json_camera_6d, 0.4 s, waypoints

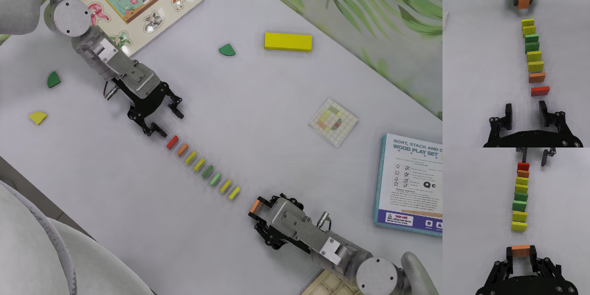R 71 110 964, -65 -33 68, 52 -85 8, 24. L -99 -49 1018, 60 63 50, -65 75 -17, 40. Camera 1004, 0 -22 -98
{"right": {"position": [0.071, 0.110, 0.964], "rotation": [-0.554, -0.409, -0.726, 0.521, -0.850, 0.081], "gripper": 0.024}, "left": {"position": [-0.099, -0.049, 1.018], "rotation": [0.479, 0.223, -0.849, -0.645, 0.745, -0.168], "gripper": 0.040}}

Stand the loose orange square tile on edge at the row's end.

{"right": {"position": [0.061, 0.112, 0.974], "rotation": [-0.413, -0.440, -0.798, 0.594, -0.794, 0.130], "gripper": 0.016}, "left": {"position": [-0.100, -0.049, 1.018], "rotation": [0.479, 0.224, -0.849, -0.645, 0.746, -0.167], "gripper": 0.040}}
